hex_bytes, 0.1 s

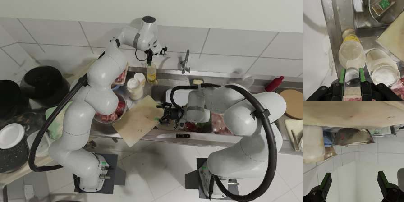R 15 1043 450, -95 26 18, -19 0 -98, 91. L -19 919 776, 0 100 1, -14 1 -99, 30. Camera 1473, -1 89 46, 100 1 0

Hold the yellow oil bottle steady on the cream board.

8008008008008008000008028017FC800800800FF4
